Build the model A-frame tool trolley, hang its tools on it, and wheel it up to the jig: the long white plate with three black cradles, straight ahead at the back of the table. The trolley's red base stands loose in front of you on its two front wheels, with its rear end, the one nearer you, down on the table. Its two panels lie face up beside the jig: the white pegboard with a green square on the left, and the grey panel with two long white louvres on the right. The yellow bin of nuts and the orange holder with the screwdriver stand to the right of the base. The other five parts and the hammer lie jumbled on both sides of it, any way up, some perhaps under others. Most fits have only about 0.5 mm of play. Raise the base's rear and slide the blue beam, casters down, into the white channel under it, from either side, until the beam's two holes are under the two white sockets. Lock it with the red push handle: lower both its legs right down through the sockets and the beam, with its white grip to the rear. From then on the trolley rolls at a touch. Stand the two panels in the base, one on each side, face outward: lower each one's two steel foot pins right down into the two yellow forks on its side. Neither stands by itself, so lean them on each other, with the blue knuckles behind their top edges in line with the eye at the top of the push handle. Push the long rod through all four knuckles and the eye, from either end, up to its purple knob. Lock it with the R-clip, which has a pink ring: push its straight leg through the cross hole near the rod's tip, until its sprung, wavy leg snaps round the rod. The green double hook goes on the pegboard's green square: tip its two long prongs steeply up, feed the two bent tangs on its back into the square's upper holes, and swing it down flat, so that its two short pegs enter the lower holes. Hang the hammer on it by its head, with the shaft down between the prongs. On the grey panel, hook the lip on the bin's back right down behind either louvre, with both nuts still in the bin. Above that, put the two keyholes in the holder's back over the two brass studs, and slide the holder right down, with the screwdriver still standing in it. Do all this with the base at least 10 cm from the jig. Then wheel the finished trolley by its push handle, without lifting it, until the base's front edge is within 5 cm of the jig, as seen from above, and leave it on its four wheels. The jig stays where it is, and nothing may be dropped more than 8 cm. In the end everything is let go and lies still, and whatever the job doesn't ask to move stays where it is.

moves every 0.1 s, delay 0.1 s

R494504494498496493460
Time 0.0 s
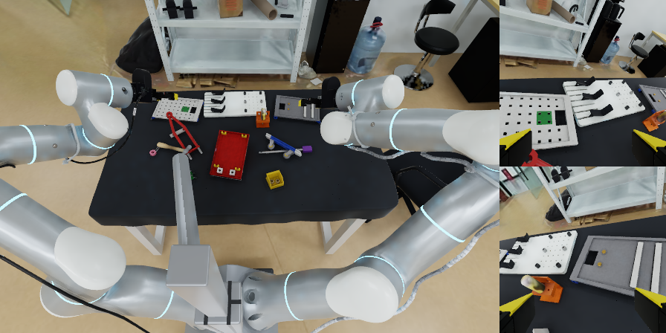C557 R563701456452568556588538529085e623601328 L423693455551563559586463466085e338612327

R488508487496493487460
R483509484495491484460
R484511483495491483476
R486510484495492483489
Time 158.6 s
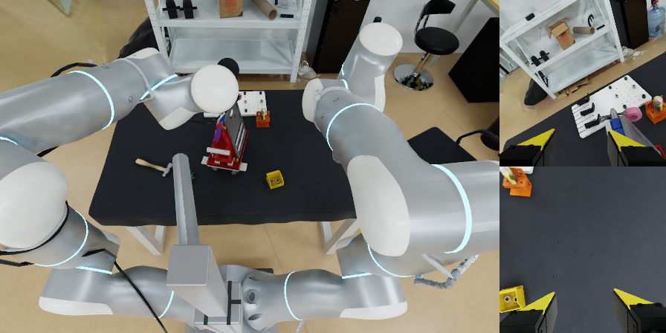C557 R573682408497599517598500518048e556573283 L474659432493565576587541472044e417571293

L430515502489504497500e413503517
L429523499489505496500e407512516
L429532495488506495500e403521515
L432541490487508494500e400531513
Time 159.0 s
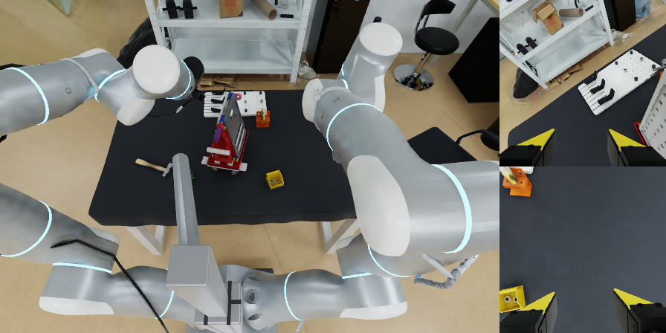C557 R573682408497599517598500518048e556573283 L448665433499575566583537458044e386573299

L438549485487510493500e400542510
L446556479488511491500e403552506
L456560473489511490500e407562502
L466563468489512489500e413571498
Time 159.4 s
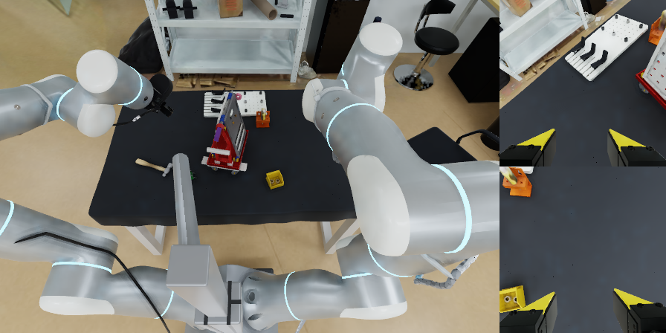C557 R573682408497599517598500518048e556573283 L425684427513584552575526439044e350589303

L479561465491514488500e422577494
L490558463493515487500e431582490
L500555461495515487500e441585486
L509548461496514486500e452586484
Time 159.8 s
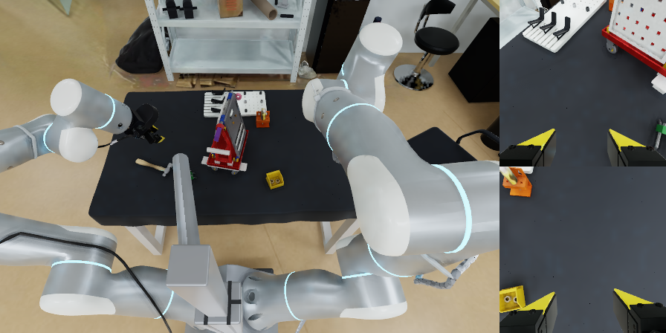C557 R573682408497599517598500518048e556573283 L418707414534586538560511421044e321617301

L516541462498514486500e462584482
L520533465500513487500e471579481
L523526467500511487500e479573481
L523518471501510488500e486566482
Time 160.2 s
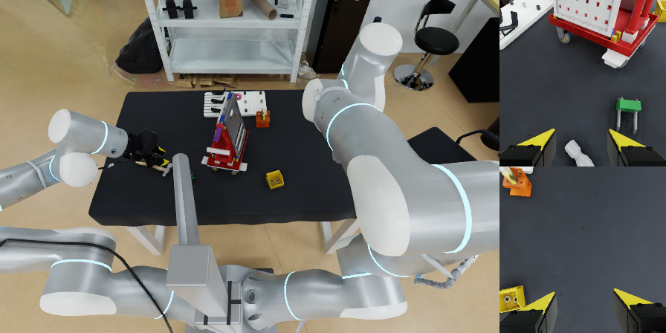C557 R573682408497599517598500518048e556573283 L423722400553580528543503410044e307647295

L521513476502508490500e491557484
L519509481502506492500e495546487
L515505486501504494500e498534490
L509502492501502496500e499520494
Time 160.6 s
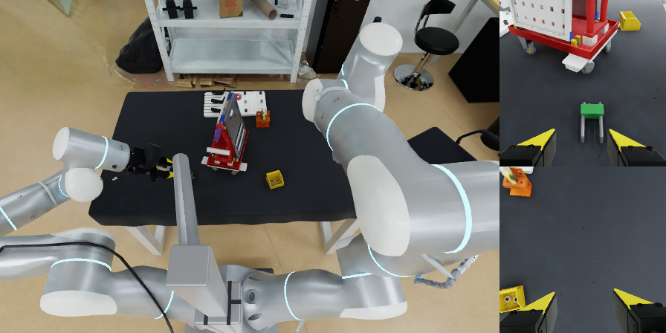C557 R573682408497599517598500518048e556573283 L431727391565573523532502405044e304666290

L503501497e500509497
hold
hold
hold
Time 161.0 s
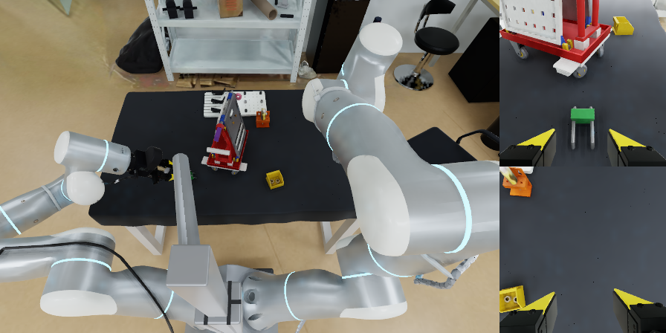C557 R573682408497599517598500518048e556573283 L432727389567571523531501405044e304671289

hold
L508511504499500499500
L516519506
L518518507499500498500
L516514507
L512512506
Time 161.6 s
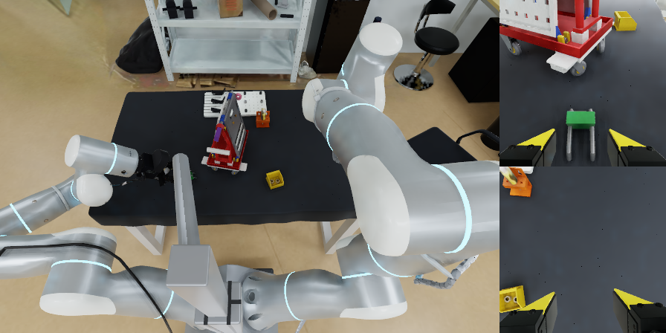C557 R573682408497599517598500518048e556573283 L437733391568570522530501405044e304677294

L510509506500500498500
L506505504
L505505504
L505505504
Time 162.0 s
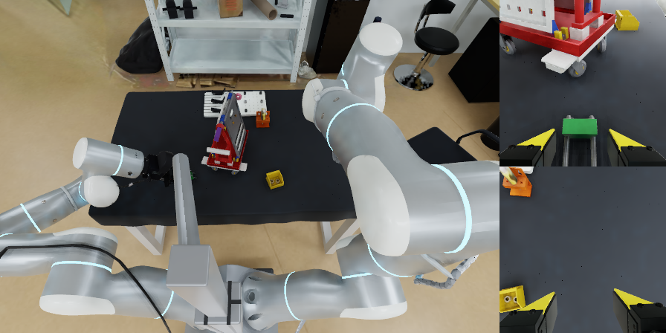C557 R573682408497599517598500518048e556573283 L441737392569569522530500405044e306683297

L505505504
L504504503
L503503503
L502503503
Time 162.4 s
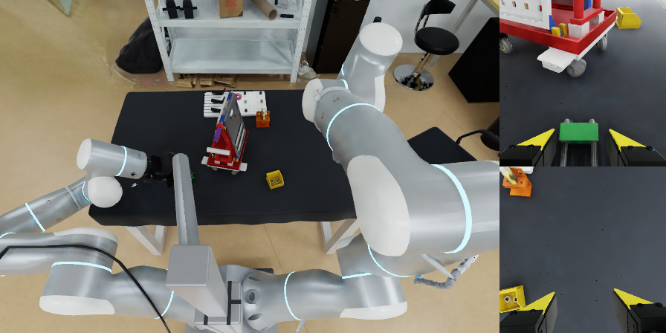C557 R573682408497599517598500518048e556573283 L443738392569569522530500405044e306685299

L503504504
L503504504
L502502503
L500500502
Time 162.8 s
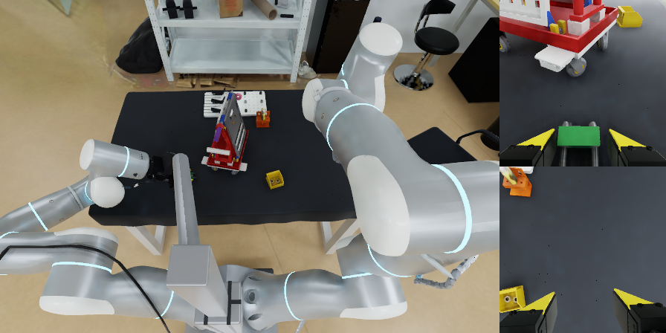C557 R573682408497599517598500518048e556573283 L444740393569569522530500405044e307687300

L499500502
L499500502
L499500502
hold
hold
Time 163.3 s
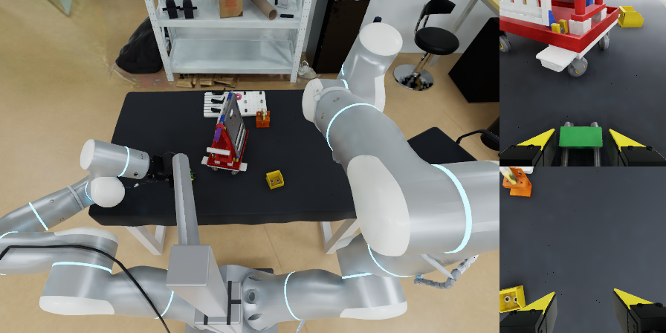C557 R573682408497599517598500518048e556573283 L444740393569569522530500405044e307687300

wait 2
L500500500500500500460
L500500500500500500460
L500500500500500500471
L500500500500500500472
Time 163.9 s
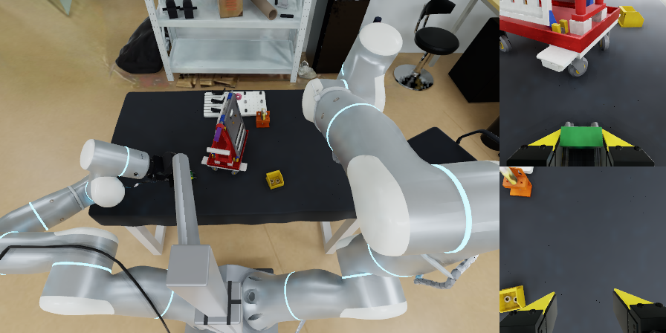C557 R573682408497599517598500518048e556573283 L444740393569569522530500405030e307686300

L500500500500500500472
L500485500
L500470500
L500461500
L501460499
L500476499
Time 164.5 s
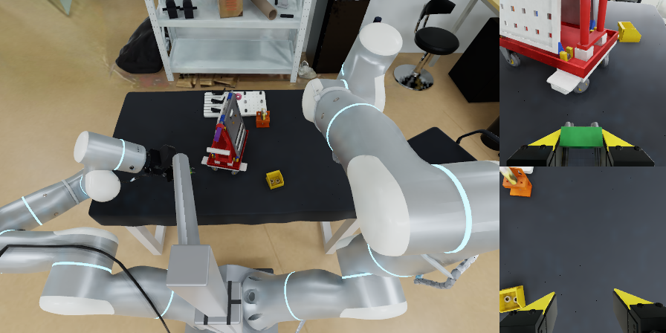C557 R573682408497599517598500518048e556573283 L444729394569569522531498405030e306680301

L500491498
L500500497
L500501497
L500500498
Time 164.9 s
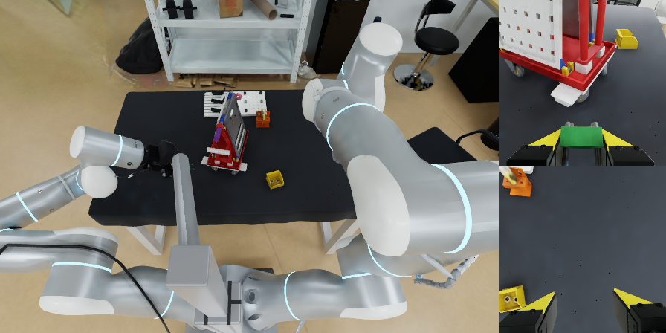C557 R573682408497599517598500518048e556573283 L444725394569569522531500405030e306675302

L500500498
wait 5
L500501499493496503490
L499502498487491506490
L498500500488491508490
L497501501488491508490
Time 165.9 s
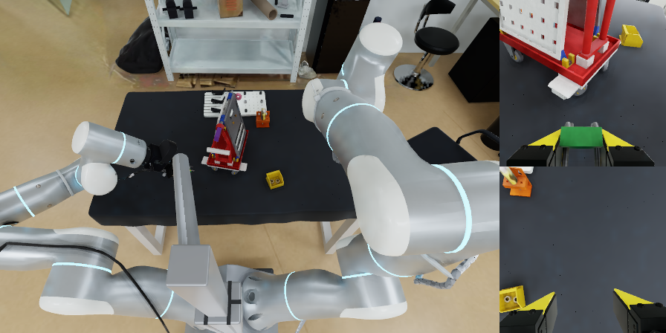C557 R573682408497599517598500518048e556573283 L444725392564575519539489409030e306669304

L497502501487491507490
L498501501486491507490
L498501502486490507490
L498500503487490508490
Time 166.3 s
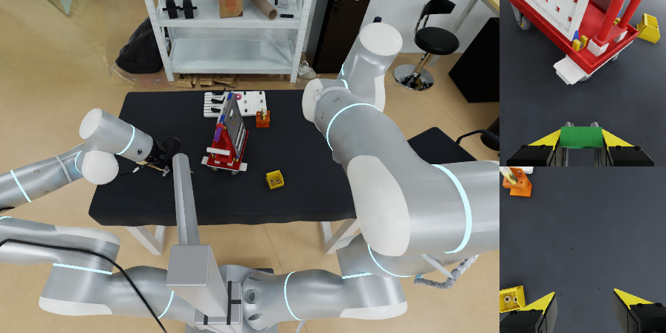C557 R573682408497599517598500518048e556573283 L443726391554583510554475419030e309657311

L497501502487491508490
L498500503487491507490
L498500503487490506490
L499500503487490506490
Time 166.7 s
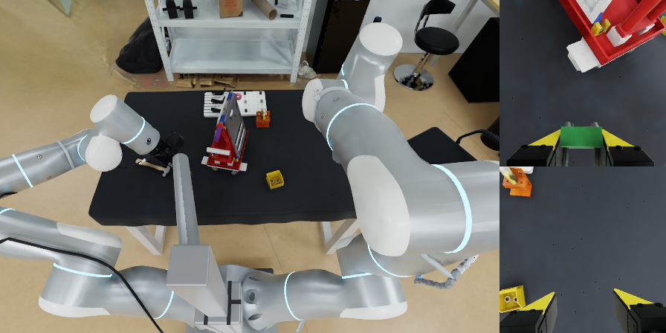C557 R573682408497599517598500518048e556573283 L442727390544590499568466435030e313649318

L498501503487490507490
L499500503487490507490
L500500503486490506490
L501500503486490506490
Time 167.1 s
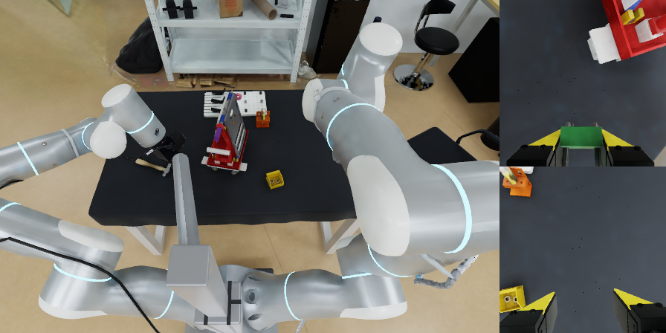C557 R573682408497599517598500518048e556573283 L441728388536592486580462454030e318645325

L501501503486490506490
L501500503487490506490
L501501503487489506490
L500501503486489506490
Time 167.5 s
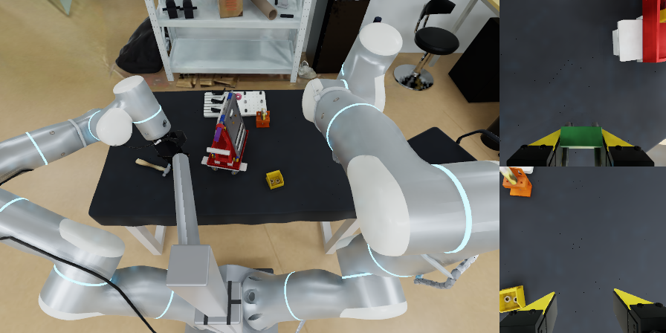C557 R573682408497599517598500518048e556573283 L440728388530591472589463475030e322645332

L500502502486490505490
L501502503486490505490
L501503502485489506490
L501503502486489506490
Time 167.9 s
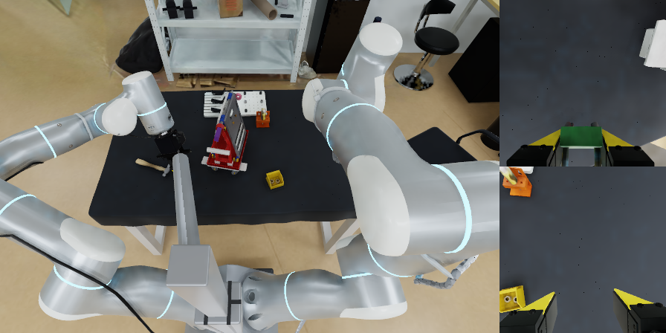C557 R573682408497599517598500518048e556573283 L440728387527586457595469496030e326647338

L500503502486490506490
L500503501485490506490
L501503502486489506490
L500504502486489506490
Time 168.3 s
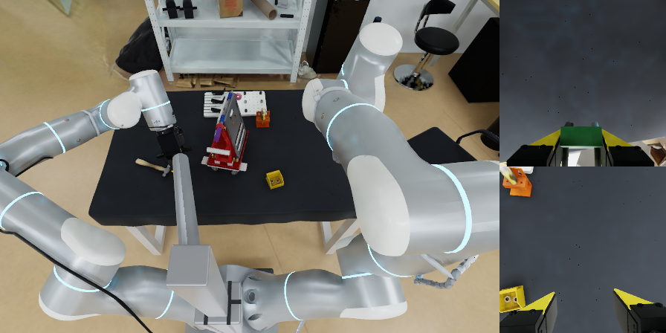C557 R573682408497599517598500518048e556573283 L439728386527579444596479517030e329650343

L499504501485490506490
L499505501485490506490
L500509502487490505490
L500512501488491505490
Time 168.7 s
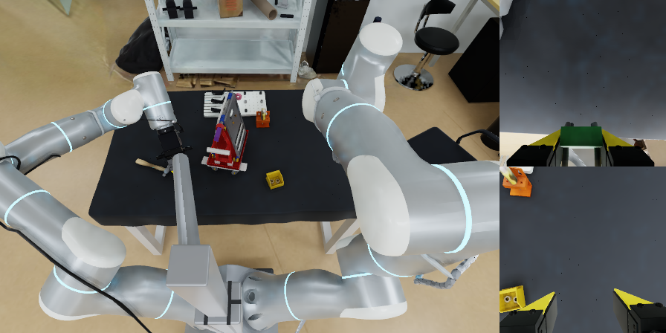C557 R573682408497599517598500518048e556573283 L439729385529568433594493534030e332653347

L500514500493495503490
L501514501
L501511501
L500510501
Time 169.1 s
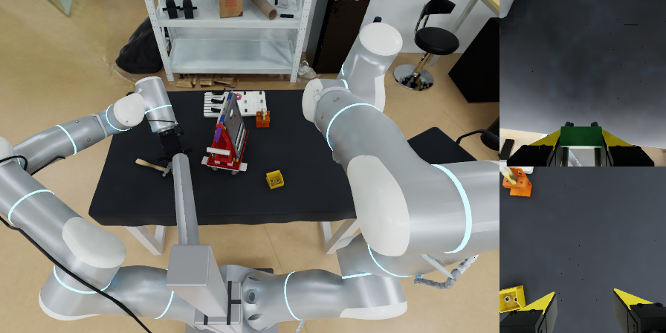C557 R573682408497599517598500518048e556573283 L439733385531564430592499540030e333656349

L500509501
L500508501
L500508501
L499508501
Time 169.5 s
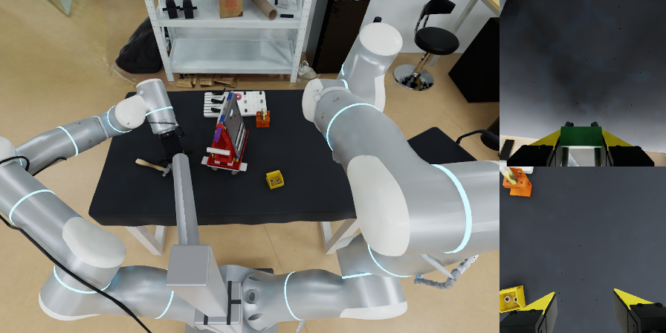C557 R573682408497599517598500518048e556573283 L439735385531564430592499540030e333658349

L499508501
L500505501
L500503501
L500503501
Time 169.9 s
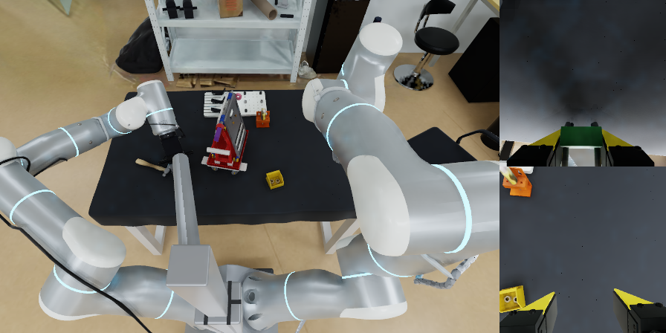C557 R573682408497599517598500518048e556573283 L439737385531564430592499540030e333659349

L500503501
L500502501499500500514
L500502501499500500513
L500501500500500500510
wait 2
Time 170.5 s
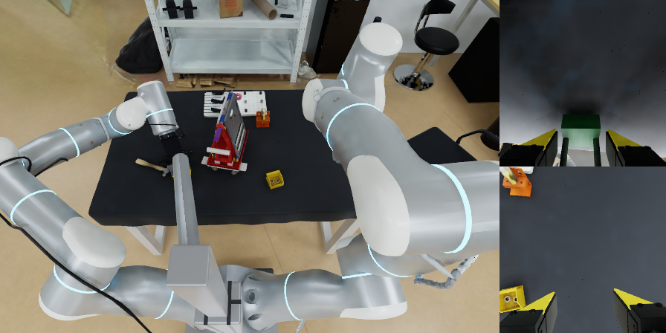C557 R573682408497599517598500518048e556573283 L439737385531563429592500540041e333659350

hold
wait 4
L495490512
L490479523
L489474531504498501505
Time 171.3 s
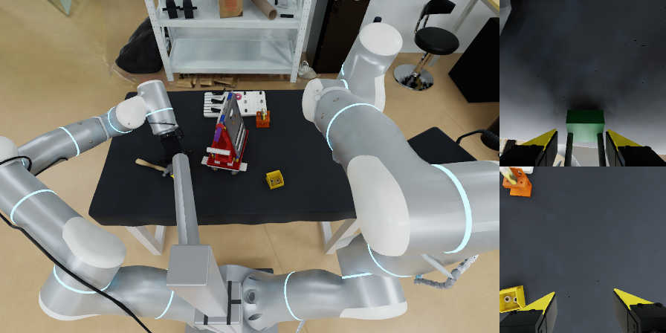C557 R573682408497599517598500518048e556573283 L438735386530563428592500539041e334658350

L490474531507498503505
L495481516511500505500
L500488505515500506500
L502490494515501507500
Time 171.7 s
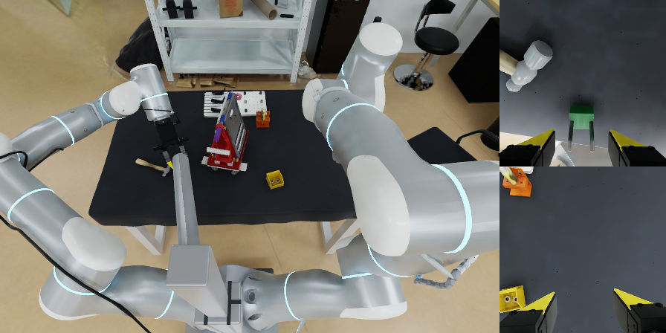C557 R573682408497599517598500518048e556573283 L435728396528572437591500541045e335651349

L502490490515501507500
L502491490515501507500
L501492490515501508500
L501492490516501508500
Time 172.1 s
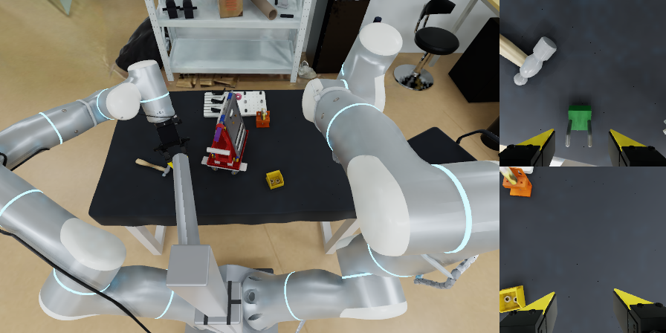C557 R573682408497599517598500518048e556573283 L436725394520587455591500541045e332640342

L502492490516501507500
L502493492509502504500
L500497494502502502500
hold
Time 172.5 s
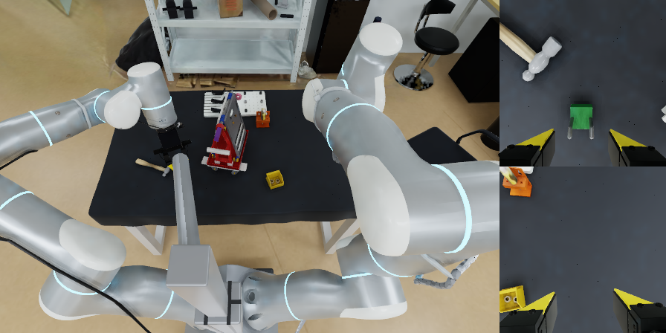C557 R573682408497599517598500518048e556573283 L437723391513594469592500539045e331632337

hold
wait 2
L501513497
L502524494
L503526490
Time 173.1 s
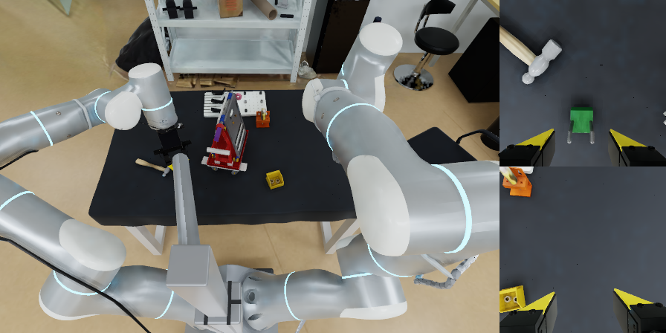C557 R573682408497599517598500518048e556573283 L437725392512595471592500539045e331633337

L503523489
L503518491
L503516492
L502510495
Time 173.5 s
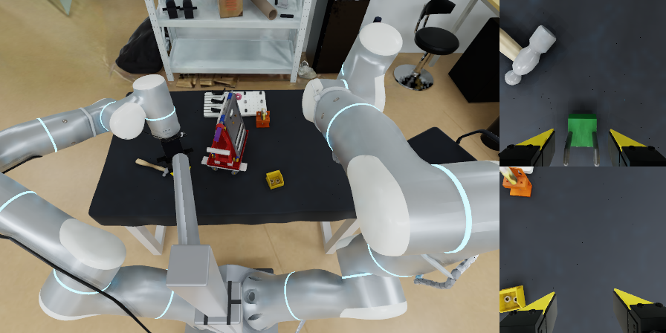C557 R573682408497599517598500518048e556573283 L437733389512595470592500539045e330637339

L502508496
L502508497
L501509496
L501508495
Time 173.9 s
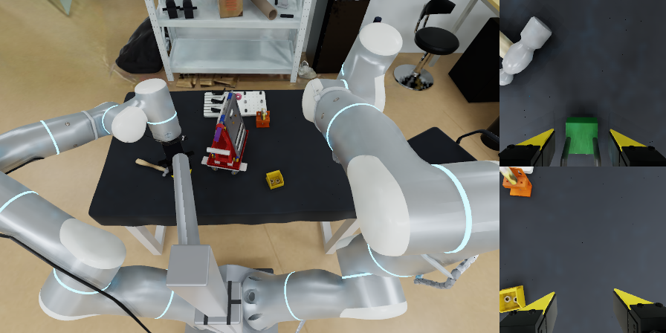C557 R573682408497599517598500518048e556573283 L438736388512595470592500539045e330639339

L501506496
L502506497
L502506497
L501506496
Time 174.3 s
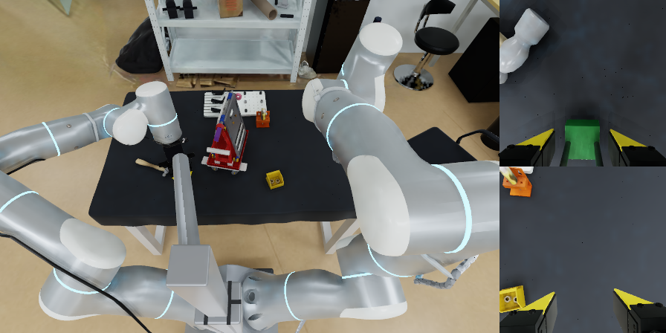C557 R573682408497599517598500518048e556573283 L438738387512595470592501539045e330640340

L501505497
L501503498
L501501499
hold
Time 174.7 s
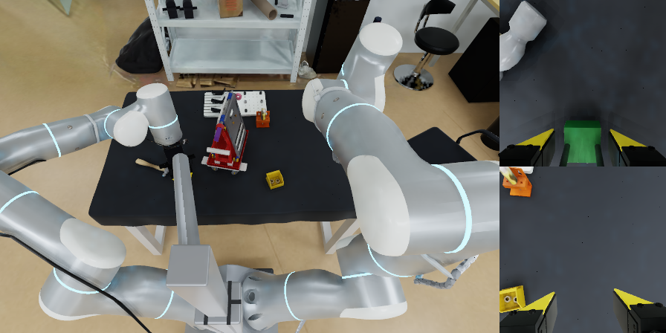C557 R573682408497599517598500518048e556573283 L438739387512594470592501539045e330640340

hold
L500501499500500499460
L500501499500500500460
L500500499500500500469
L500500499500501500472
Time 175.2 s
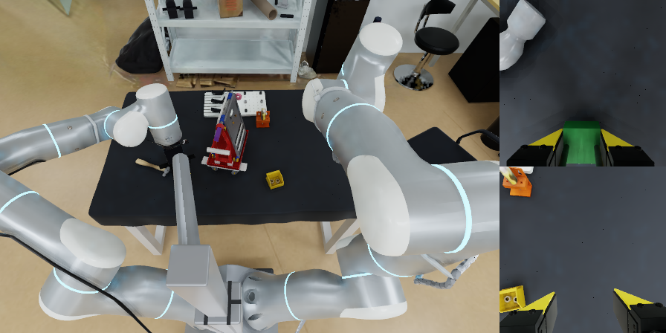C557 R573682408497599517598500518048e556573283 L438739387513594470592500540030e329641340

L500500500500501500472
L500500500500500500472
L500485500
L500470500
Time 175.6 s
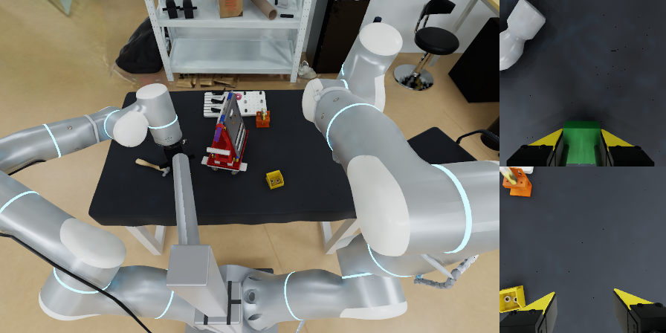C557 R573682408497599517598500518048e556573283 L438739386513594469592500539030e330640339

L500460504
L500458505
L500474504
L500489504
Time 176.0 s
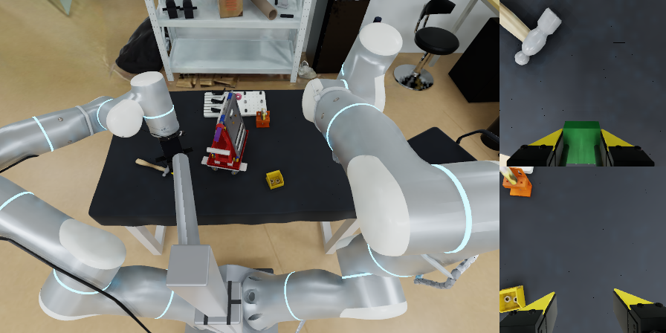C557 R573682408497599517598500518048e556573283 L438726386513594469592500540030e330634337

L500497501
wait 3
L507483512500493499490
L514467524499485498490
L516458534500481497490
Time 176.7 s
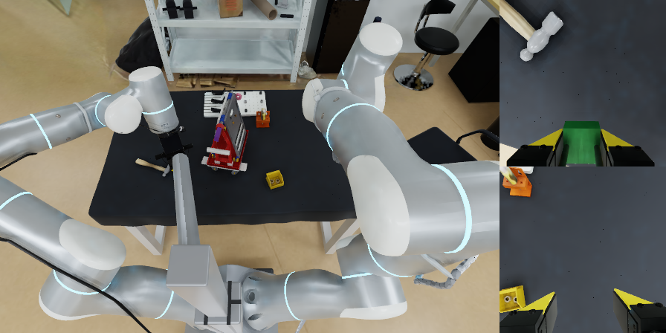C557 R573682408497599517598500518048e556573283 L440721388516594469589501546030e331632336

L515458536500481497490
L515461535500482497490
L516463535501481497490
L517466534501481497490
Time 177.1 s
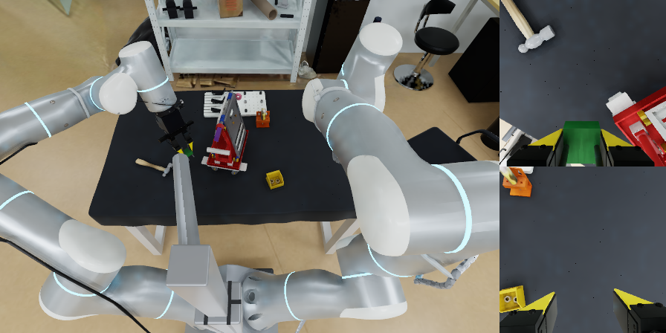C557 R573682408497599517598500518048e556573283 L446706400527592473572499569030e333630338

L517468532500482497490
L517471533499482496490
L517473533500482496490
L516479533500482497490
